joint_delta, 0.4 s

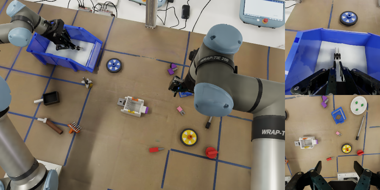R joints 89 -87 88 -84 -89 3, 483 -238 325, -14 1 -99, -7 -100 0, 87. L joints -69 -130 -79 -68 61 -254, 730 379 73, 6 -50 -86, -99 -13 0, 11. Camera 256 -122 972, 30 7 -95, 22 -98 0

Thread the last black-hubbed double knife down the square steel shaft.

R500500500500500500501 L500505503495500500489
